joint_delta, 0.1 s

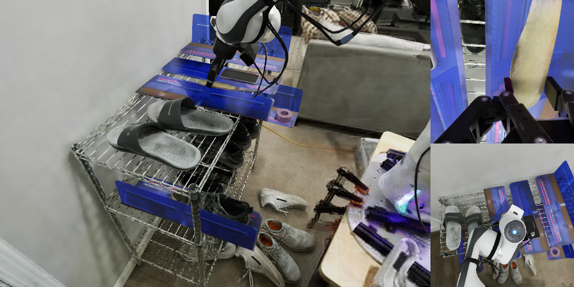R joints 19 22 -20 -115 31 153 -40, 682 3 195, 34 10 -94, -29 96 0, 40. Camera 232 658 641, 40 -60 -69, -83 -55 0

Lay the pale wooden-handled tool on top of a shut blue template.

R529489508463500545528460
